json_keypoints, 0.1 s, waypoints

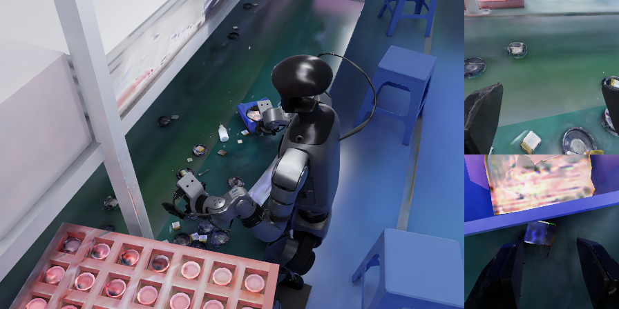R 185 -245 22, 27 -47 -84, -84 -55 3, 43. L 297 215 132, 92 -25 -32, -23 -97 8, 80. Camera -136 872 1047, 26 -66 -70, -93 -37 0
{"right": {"points": [151.8, -188.2, 123.0, 211.2, -227.6, 21.4, 158.4, -262.1, 23.5]}, "left": {"points": [187.0, 244.7, 169.6, 285.2, 166.8, 135.3, 308.6, 263.5, 127.8]}}

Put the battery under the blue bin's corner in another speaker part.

{"right": {"points": [157.8, -189.5, 111.4, 219.9, -228.3, 11.4, 168.1, -262.8, 12.0]}, "left": {"points": [186.9, 244.8, 169.8, 285.2, 166.9, 135.5, 308.6, 263.6, 128.1]}}
